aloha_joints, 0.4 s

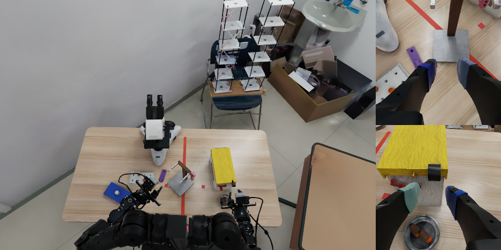R joints -50 38 9 104 32 0 22, 224 -260 168, 93 9 -37, 12 -99 6, 31. L joints 26 -60 10 123 -40 -4 16, 232 122 195, 61 -54 -57, -66 -75 -1, 24. Camera -104 -26 1325, 52 1 -85, 3 -100 1
[0.456, -1.056, 0.179, 2.146, -0.690, -0.075, 0.281, 0.24, -0.867, 0.663, 0.152, 1.819, 0.564, 0.004, 0.377, 0.31]

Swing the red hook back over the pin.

[0.456, -1.056, 0.179, 2.146, -0.690, -0.075, 0.281, 0.24, -0.781, 0.502, -0.060, 1.698, 0.259, -0.204, 0.526, 0.32]
